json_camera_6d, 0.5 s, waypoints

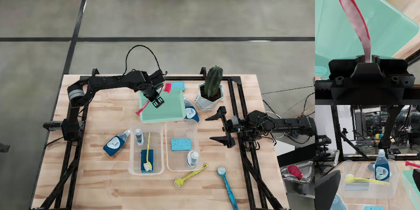R 231 106 869, -99 9 -8, -11 -88 46, 80. L -18 -46 1067, 28 24 93, -57 -74 36, 10. Camera 1043, 0 -42 -91
{"right": {"position": [0.231, 0.106, 0.869], "rotation": [0.027, -0.462, -0.887, -0.114, -0.883, 0.456], "gripper": 0.080}, "left": {"position": [-0.018, -0.046, 1.067], "rotation": [-0.774, 0.629, 0.069, -0.569, -0.739, 0.360], "gripper": 0.010}}

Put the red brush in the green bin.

{"right": {"position": [0.231, 0.106, 0.869], "rotation": [0.027, -0.461, -0.887, -0.114, -0.883, 0.456], "gripper": 0.080}, "left": {"position": [0.030, -0.026, 1.068], "rotation": [-0.854, 0.500, 0.143, -0.418, -0.824, 0.382], "gripper": 0.000}}
